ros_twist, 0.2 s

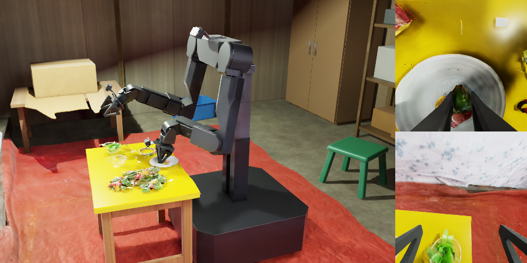R 613 -260 222, 85 -6 -53, 1 -99 13, 99. L 394 -14 19, 25 -13 -96, 3 -99 14, 23. Base. Camera 835 1691 807, -33 -88 -34, -94 35 0

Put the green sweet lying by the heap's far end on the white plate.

right_twist: {linear: {x: 0.000, y: 0.000, z: 0.000}, angular: {x: 0.00, y: 0.00, z: 0.00}}
right_gripper: {position: 0.099}
left_twist: {linear: {x: 0.000, y: 0.000, z: -0.004}, angular: {x: 0.00, y: -0.01, z: 0.00}}
left_gripper: {position: 0.018}
cmd_vel: {linear: {x: 0.000, y: 0.000}, angular: {z: 0.00}}
